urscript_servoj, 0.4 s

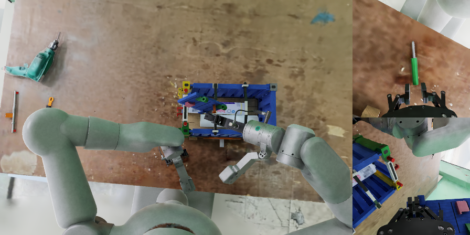R joints 95 59 -67 -113 16 -23 67, 372 -46 360, 22 69 -69, 2 71 71, 4. L joints -96 25 117 -114 -24 21 -55, 229 20 32, -21 -15 -97, -56 83 0, 21. Camera 265 32 1150, 12 2 -99, 16 -99 0
servoj([1.6557, 1.0255, -1.1610, -1.9764, 0.2794, -0.4064, 1.1701]) # right
rq_move(241) # right
servoj([-1.6812, 0.4313, 2.0439, -1.9938, -0.4247, 0.3619, -0.9573]) # left
rq_move(178) # left

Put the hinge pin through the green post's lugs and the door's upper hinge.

rq_move(255) # right
servoj([-1.6541, 0.4176, 2.0606, -1.9835, -0.4093, 0.3666, -0.9341]) # left
rq_move(175) # left
